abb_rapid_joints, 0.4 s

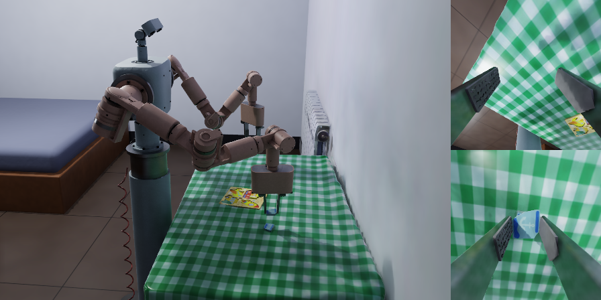R joints -25 70 35 -60 65 93 -63, 532 -247 77, 1 18 -98, 100 6 2, 38. L joints -128 -106 85 -104 26 139 -29, 426 427 126, 2 2 -100, 68 -73 0, 82. Camera 518 -1776 869, -10 93 -34, 99 10 0
T_ROB_R: MoveAbsJ [-24.9,70.2,35.2,-59.8,65.0,92.7,-62.8], vmax, fine, tool0;
T_ROB_R: g_MoveTo 38.4;
T_ROB_L: MoveAbsJ [-128.2,-106.0,85.3,-104.3,26.1,138.6,-29.0], vmax, fine, tool0;
T_ROB_L: g_MoveTo 81.7;

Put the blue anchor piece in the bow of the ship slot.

T_ROB_R: MoveAbsJ [-29.8,82.2,36.4,-60.7,53.1,92.7,-49.6], vmax, fine, tool0;
T_ROB_R: g_MoveTo 33.3;
T_ROB_L: g_MoveTo 81.6;
